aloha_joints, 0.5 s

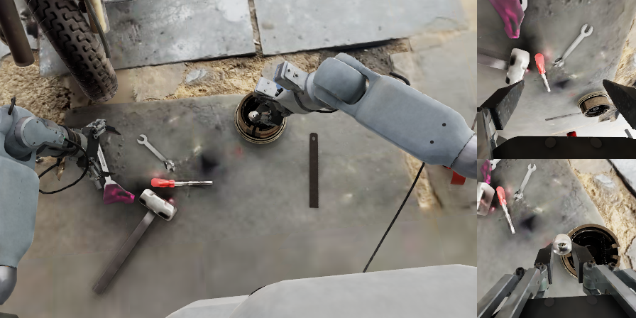R joints -16 55 -41 81 32 -41 -32, 493 -24 182, 14 49 -86, 92 -40 -7, 23. L joints 51 -45 -16 -77 -157 16 -78, 434 323 168, 7 -41 -91, 97 -20 17, 95. Camera 110 57 1192, 26 -3 -96, -10 -99 0
[0.883, -0.789, -0.284, -1.347, -2.743, 0.275, -1.355, 0.94, -0.284, 0.956, -0.723, 1.419, 0.558, -0.720, -0.554, 0.23]

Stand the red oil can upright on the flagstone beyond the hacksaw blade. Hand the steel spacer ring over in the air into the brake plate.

[0.739, -0.852, -0.198, -1.197, -2.568, 0.077, -1.379, 0.99, 0.099, 1.088, -1.254, 1.281, 1.002, -0.726, -0.320, 0.00]
